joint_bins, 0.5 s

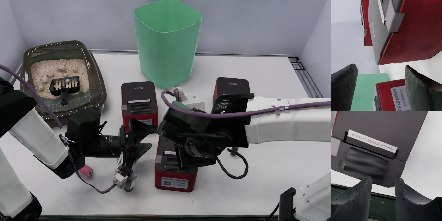R joints 71 76 55 -49 29 53, 142 -71 128, 57 12 -81, 22 -97 1, 30. L joints -37 92 14 59 44 96, 228 24 102, 14 -96 -23, -15 21 -97, 59. Camera -243 3 699, 69 -2 -72, -1 -100 2

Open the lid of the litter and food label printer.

128 130 127 131 127 128 83 128 128 128 128 127 129 167
